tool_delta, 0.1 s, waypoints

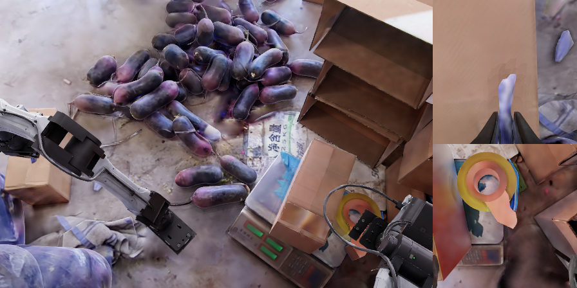R 369 853 163, 24 92 31, 80 0 -60, 97. L -525 1000 432, 3 100 -3, 100 -3 -7, 12. Camera 1213, 0 91 42, 100 0 0

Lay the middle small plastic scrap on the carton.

R500501501500500500501 L503487512503502498488
